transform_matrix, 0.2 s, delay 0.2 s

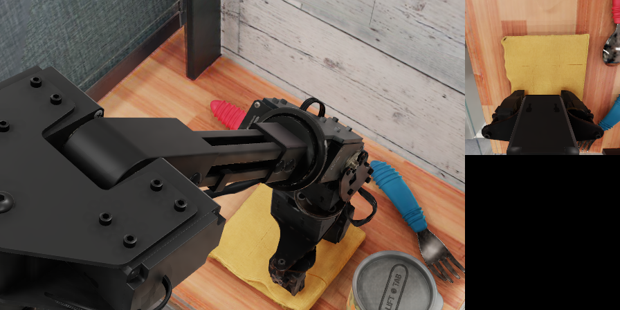R 283 -23 23, -1 0 -100, 100 1 -1, 49. Camera 14 -155 601, 44 36 -82, 63 -78 0
matrix: -0.009 1.000 -0.012 0.283 1.000 0.009 0.003 -0.023 0.003 -0.012 -1.000 0.023; gripper: 0.049

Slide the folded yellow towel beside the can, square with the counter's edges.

matrix: -0.024 0.999 -0.031 0.282 1.000 0.024 0.006 -0.010 0.007 -0.031 -1.000 0.084
